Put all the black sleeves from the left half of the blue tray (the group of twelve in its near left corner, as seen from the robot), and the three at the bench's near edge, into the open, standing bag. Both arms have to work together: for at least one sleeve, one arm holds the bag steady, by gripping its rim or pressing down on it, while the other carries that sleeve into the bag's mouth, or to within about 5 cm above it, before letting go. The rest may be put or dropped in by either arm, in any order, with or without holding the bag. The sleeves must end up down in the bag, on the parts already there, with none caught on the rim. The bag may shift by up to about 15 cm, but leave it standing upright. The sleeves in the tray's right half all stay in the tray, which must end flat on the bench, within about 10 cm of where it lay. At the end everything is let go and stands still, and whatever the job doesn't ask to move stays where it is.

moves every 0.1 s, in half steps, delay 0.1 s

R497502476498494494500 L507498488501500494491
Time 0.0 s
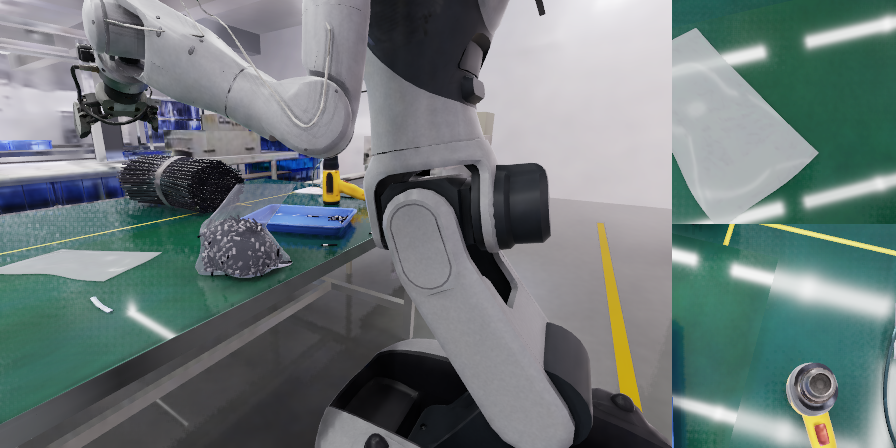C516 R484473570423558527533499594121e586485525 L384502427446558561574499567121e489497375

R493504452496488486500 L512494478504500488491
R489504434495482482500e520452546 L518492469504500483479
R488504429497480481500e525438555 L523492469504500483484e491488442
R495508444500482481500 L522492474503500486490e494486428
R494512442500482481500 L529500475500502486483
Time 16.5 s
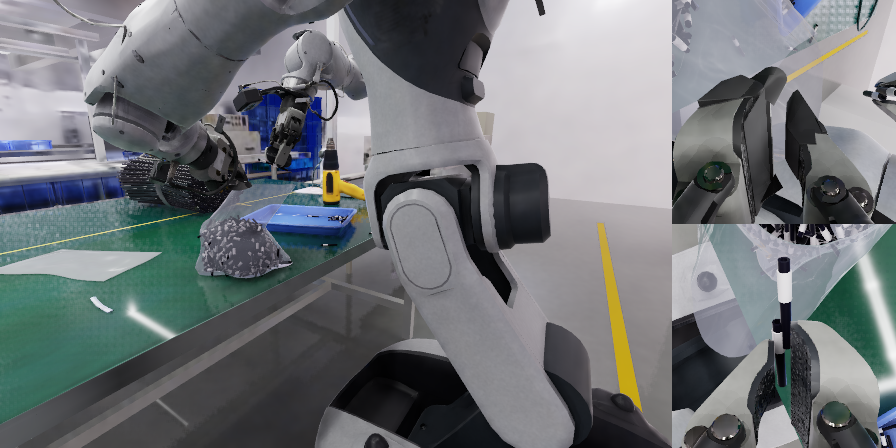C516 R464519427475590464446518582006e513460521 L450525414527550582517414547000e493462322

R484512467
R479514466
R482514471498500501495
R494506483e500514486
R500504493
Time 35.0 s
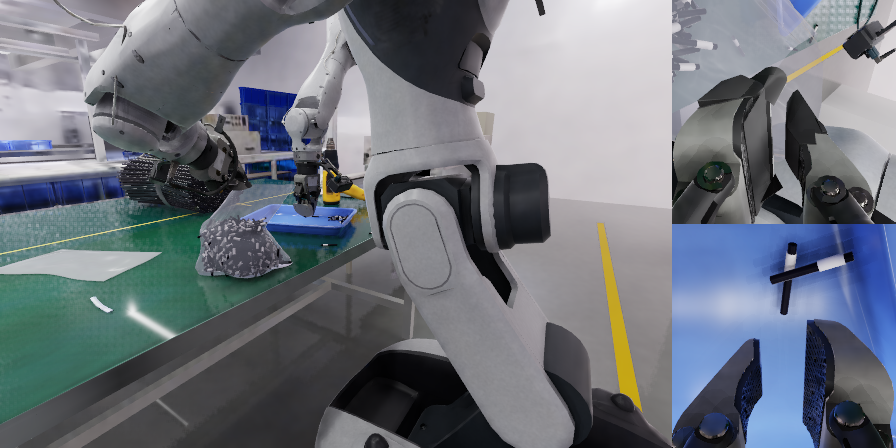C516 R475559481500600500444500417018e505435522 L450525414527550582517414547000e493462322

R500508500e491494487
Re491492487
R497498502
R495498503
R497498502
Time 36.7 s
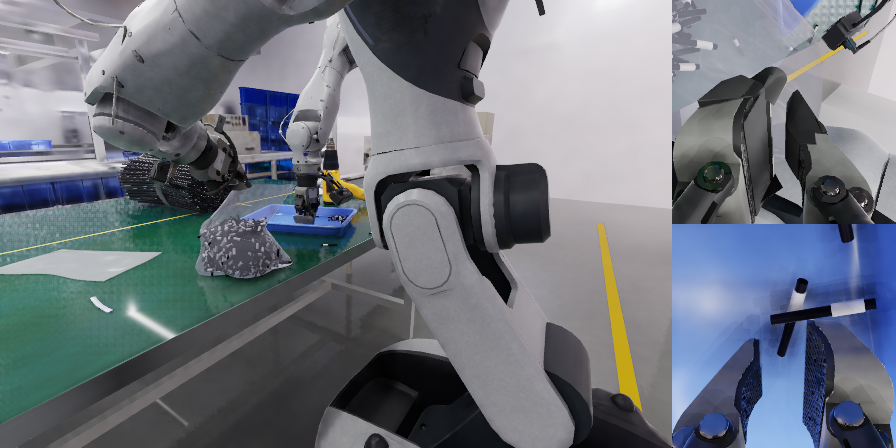C516 R475567481500600501452500412018e503439517 L450525414527550582517414547000e493462322

R503506498500500500483
R503504498500500500483
R506504498499500498492
R504502500
R504502500
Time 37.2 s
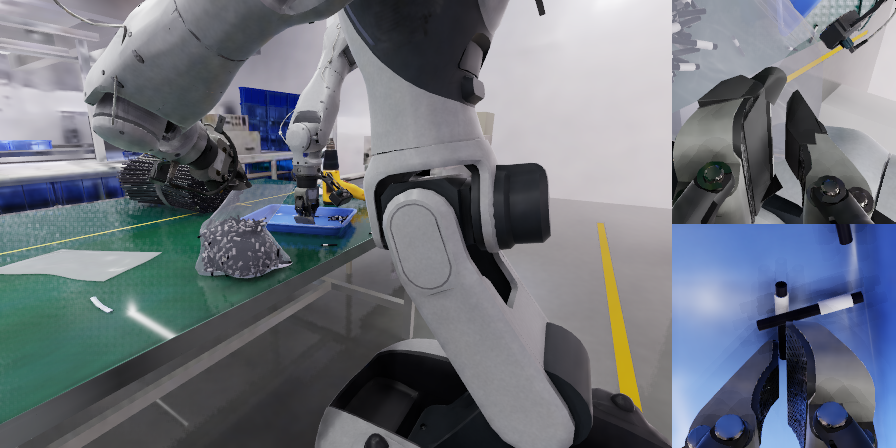C516 R475568481499600500452500412003e503439517 L450525414527550582517414547000e493462322

R504502500
R504490500
R504476500
R500434500
R490400504
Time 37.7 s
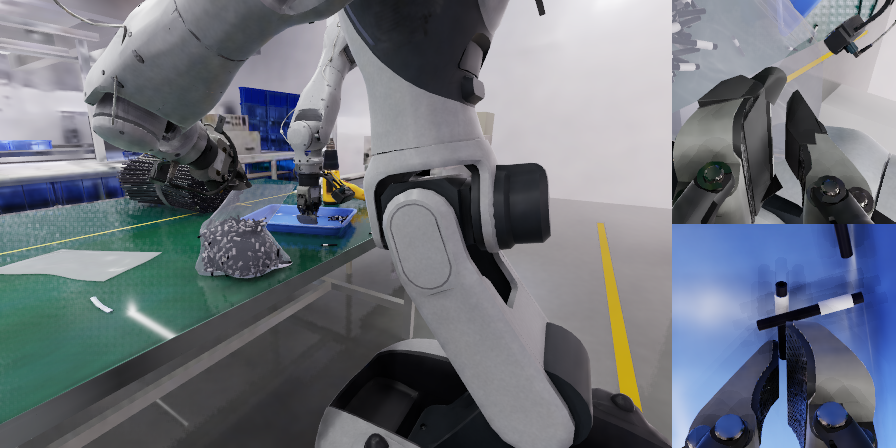C516 R477566480501600500453500412003e503438517 L450525414527550582517414547000e493462322

R486428504
R489470505
R497494502
R494496502
R494496502
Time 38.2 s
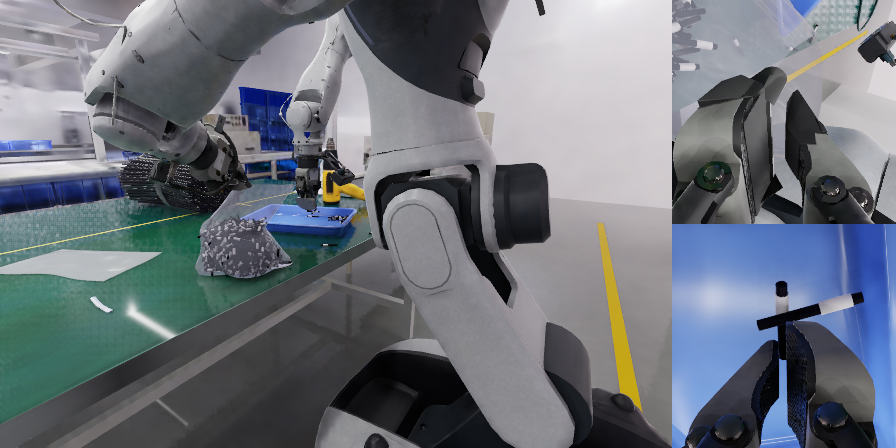C516 R476554480501600500452500412003e504428520 L450525414527550582517414547000e493462322

R494496502
R496496500
R497498502
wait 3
R496476498500508500499
R491450494501514497499
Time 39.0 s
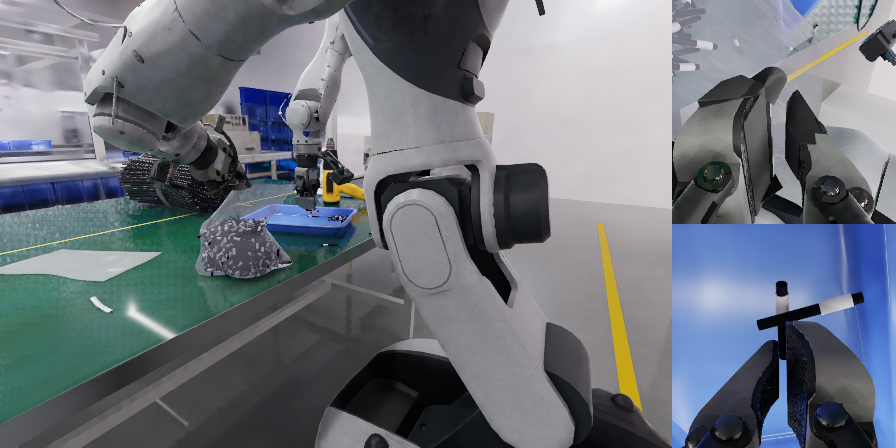C516 R476553481500600500451500413003e504428520 L450525414527550582517414547000e493462322

R490444488500524496499
R490450485498534494498
R494456480496536493499e496464486
R492458477496536493499e492456477
R492458479500534493499
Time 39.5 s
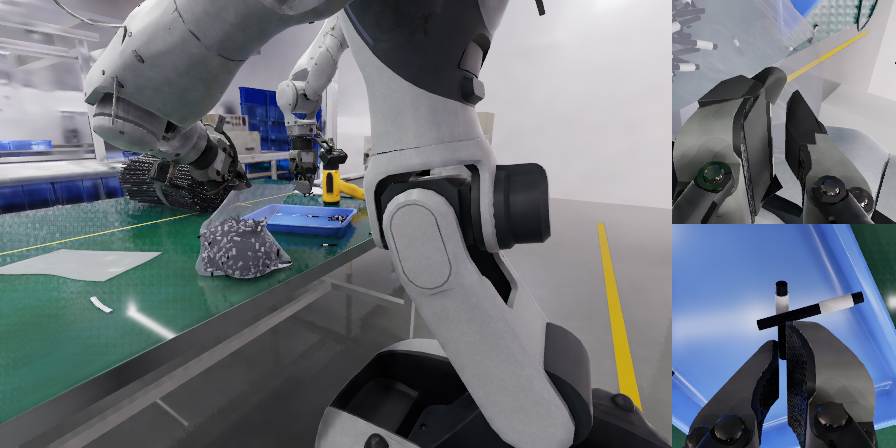C516 R475541477506600497429502429003e505421521 L450525414527550582517414547000e493462322

R494460475498534494499
R492462469497534495499
R494464468496534493499e495466477
R492468465494534494499e494466473
R491470470497534495499
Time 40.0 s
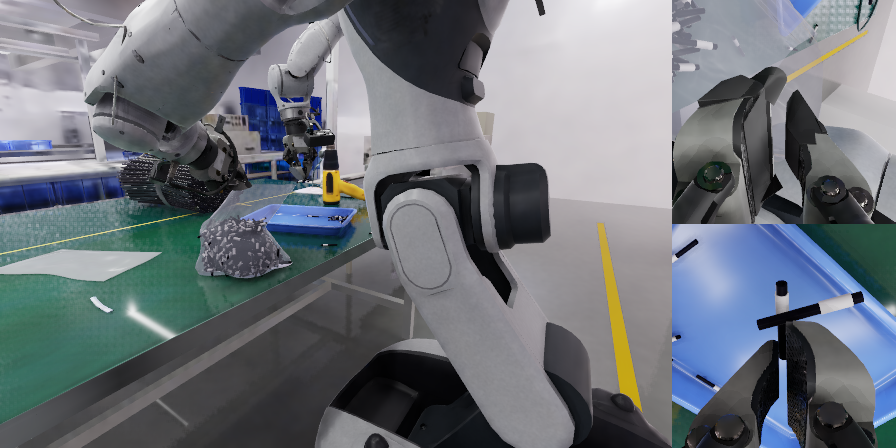C516 R474532469512599490410506456003e505414517 L450525414527550582517414547000e493462322

R494472468497536495499
R494472464495536496499
R494474461493534497499
R496476460493534497499
R496478457493534497499
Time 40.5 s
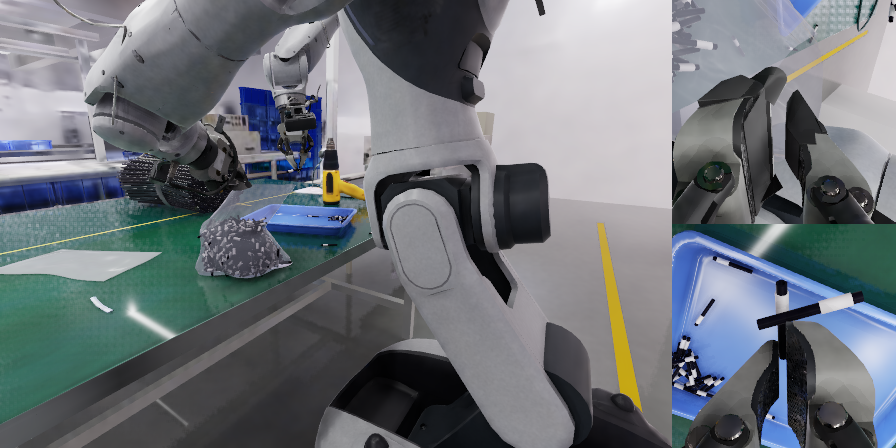C516 R472525461511597481401509488003e505409514 L450525414527550582517414547000e493462322

R496480457493534497499e502506506
R496484457492534495499e502512511
R497486454490536495499
R495488456491536496499
R497488454492536498499
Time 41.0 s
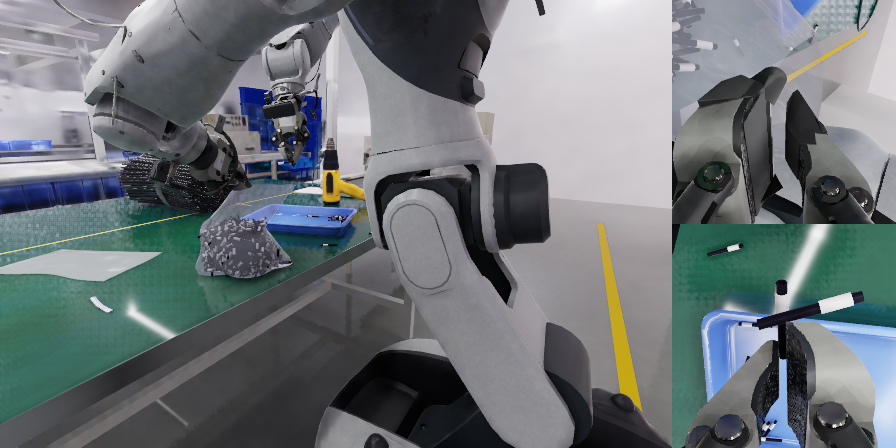C516 R470520450506596471403512520003e505409515 L450525414527550582517414547000e493462322

R496492453492536498499
R496494453492536498499e498524511
R496496453490536499499e496530512
R497498450489536498499
R493502452490534499498
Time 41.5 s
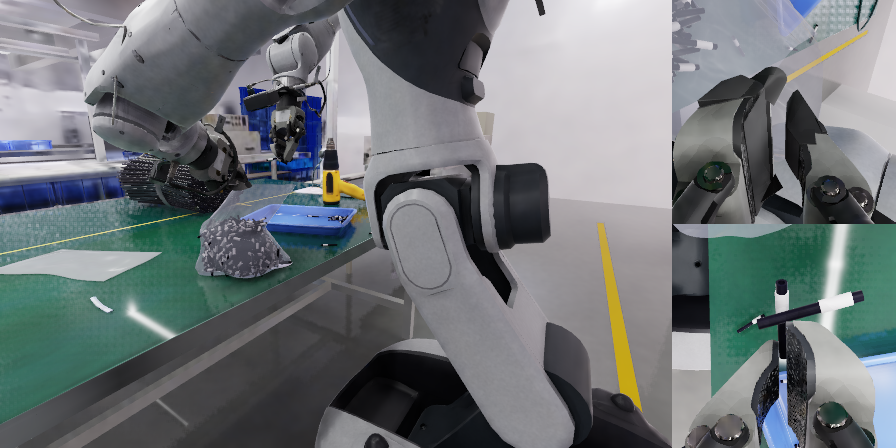C516 R467518440494593464415515551003e504413516 L450525414527550582517414547000e493462322

R490504452491534501499
R492506450491534501499
R492510450491534501499e489550498
R490514452491534501499e489560498
R490516452488534500499
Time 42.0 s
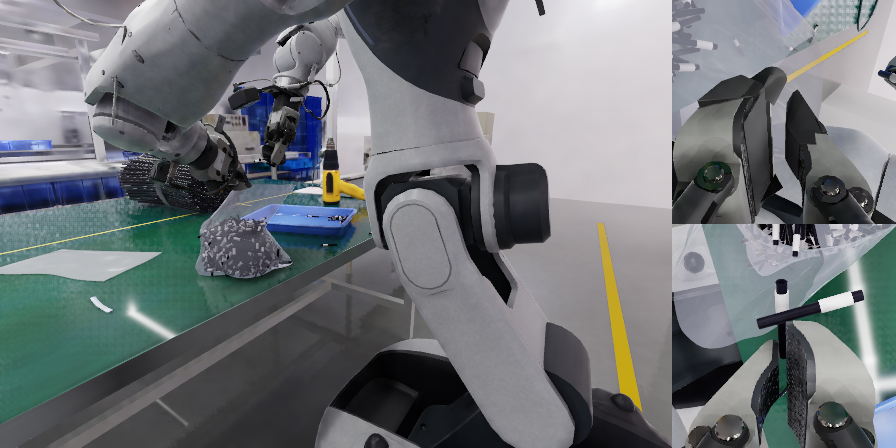C516 R462518431481591462434516573003e502419515 L450525414527550582517414547000e493462322

R487518454493522500499
R486520459497508499499
R492514472
R500506486
R504504495e501514502
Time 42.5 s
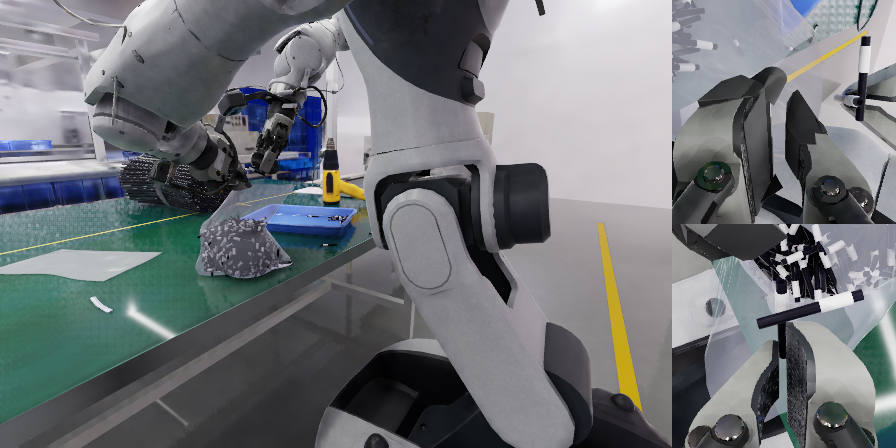C516 R458522422474589462446519582003e500429511 L450525414527550582517414547000e493462322

R502502496499500498517e502512503
R503502498499502498517
R502502499500502500513
hold
R503502498
